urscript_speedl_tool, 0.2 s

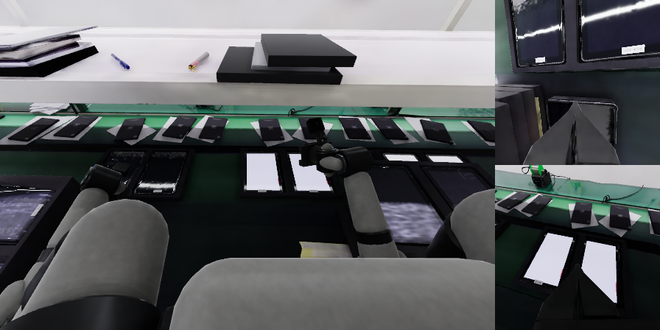R 200 446 494, -19 58 79, 97 0 24, 0. L -440 553 351, -30 90 31, 94 33 -5, 0. Base. Camera 638, 0 72 69, 100 -1 0

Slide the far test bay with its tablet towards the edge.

speedl(in_tool([0.000, 0.000, 0.000, 0.00, 0.00, 0.00]), a=5) # right
rq_move(255) # right
speedl(in_tool([-0.026, 0.024, 0.162, 0.32, -0.47, -0.10]), a=5) # left
rq_move(255) # left
set_base([0.000, 0.000, 0.00])
